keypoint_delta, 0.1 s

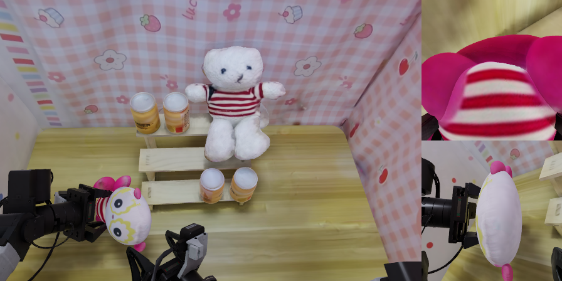R -91 563 113, -69 18 70, 63 61 47, 94. L -218 644 212, 55 72 41, 8 -54 84, 69. Camera 758, 4 84 54, 100 -4 0

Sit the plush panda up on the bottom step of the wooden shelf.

R496510502498510496501506497 L500497501497521468503479535
